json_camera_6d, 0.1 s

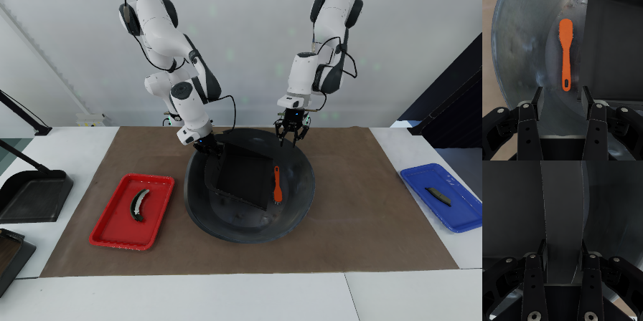R -122 -20 811, 18 58 79, -96 -6 26, 40. L 205 -70 783, -7 87 49, -100 -9 2, 50. Camera 803, 3 -58 -81
{"right": {"position": [-0.122, -0.020, 0.811], "rotation": [-0.198, 0.809, -0.553, -0.964, -0.059, 0.258], "gripper": 0.040}, "left": {"position": [0.205, -0.070, 0.783], "rotation": [-0.062, 0.486, -0.872, -0.995, -0.094, 0.019], "gripper": 0.050}}

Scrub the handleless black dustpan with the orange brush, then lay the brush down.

{"right": {"position": [-0.127, -0.018, 0.808], "rotation": [-0.202, 0.795, -0.571, -0.964, -0.060, 0.258], "gripper": 0.000}, "left": {"position": [0.203, -0.043, 0.788], "rotation": [-0.074, 0.484, -0.872, -0.997, -0.038, 0.064], "gripper": 0.050}}
